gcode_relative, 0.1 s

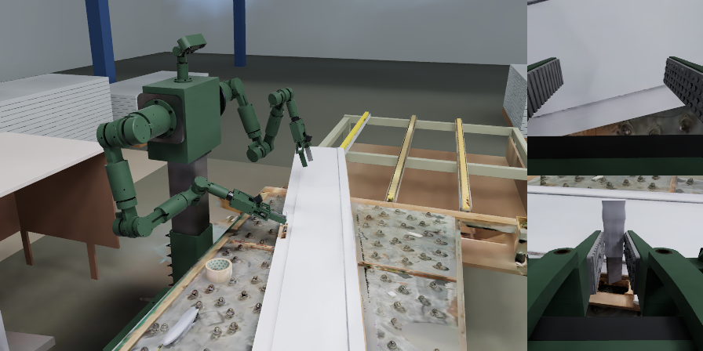R 430 -50 112, 84 32 -44, 36 -93 1, 19. L 402 427 183, 31 -2 -95, 0 -100 2, 85. Camera 953 -1675 915, -32 88 -34, 94 35 0

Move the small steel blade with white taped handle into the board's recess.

T1 G91 G1 X5.1 Y7.1 Z9.6 A2.7 B3.2 C-0.9 S15.0
